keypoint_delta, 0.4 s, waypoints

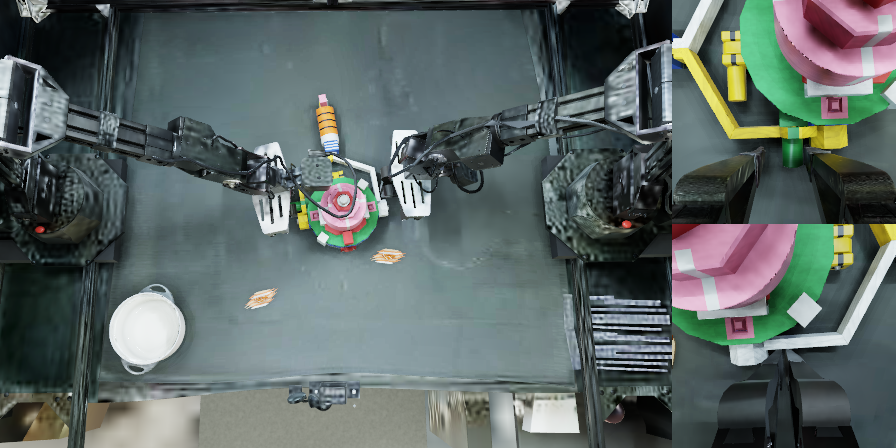R 90 967 296, -25 97 -3, -10 1 100, 0. L -81 967 277, 33 94 2, 13 -2 -99, 29. Camera 990, 0 97 24, 100 0 0

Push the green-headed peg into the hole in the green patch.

R498502500503500499503500499 L500500500500500496499500504
